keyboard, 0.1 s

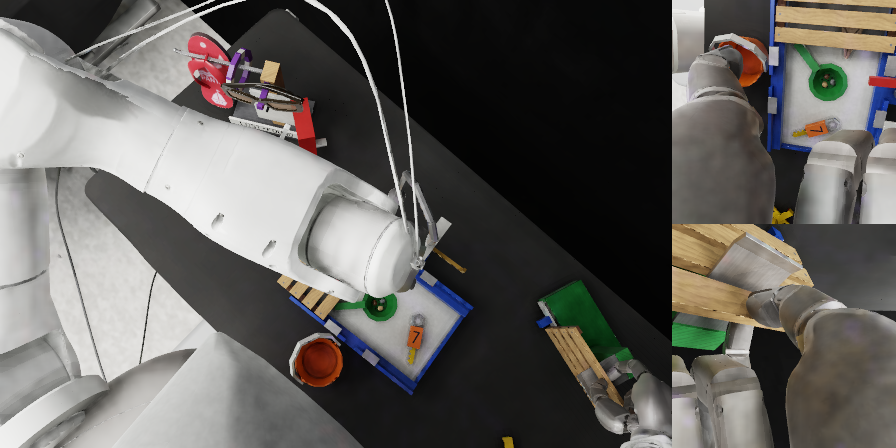R 431 839 -70, -13 96 24, -89 -1 -45, 3, tips -36 -93 189, -34 -102 189, -19 -80 96, 0 -82 92, 20 -87 81. L 33 696 87, -43 89 15, 90 41 16, 89, tips -56 52 199, -57 156 198, -17 78 100, 1 80 93, 21 83 84. Camera 998, 0 98 21, 100 0 0

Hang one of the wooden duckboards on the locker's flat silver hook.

R> d3 w1 x3 L> z3
